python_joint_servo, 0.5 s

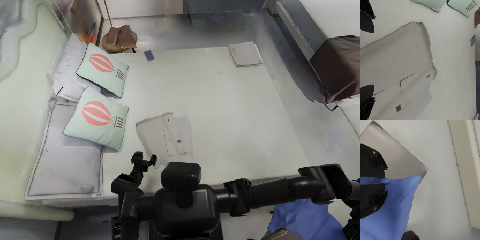R joints -4 -128 94 -71 111 -24 -62, -190 -776 341, -56 7 -83, 20 98 -5, 10. L joints 21 15 18 -161 46 80 17, 366 223 201, 79 -12 -60, -15 -99 1, 82. Camera -92 15 1394, 51 -3 -86, -8 -100 -2
right.servo_j([-0.078, -2.233, 1.648, -1.248, 1.936, -0.416, -1.085])
right.gripper.move(0.010)
left.servo_j([0.373, 0.268, 0.310, -2.814, 0.797, 1.402, 0.302])
left.gripper.move(0.082)

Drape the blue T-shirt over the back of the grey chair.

right.servo_j([-0.092, -2.220, 1.633, -1.270, 1.918, -0.423, -1.070])
right.gripper.move(0.000)
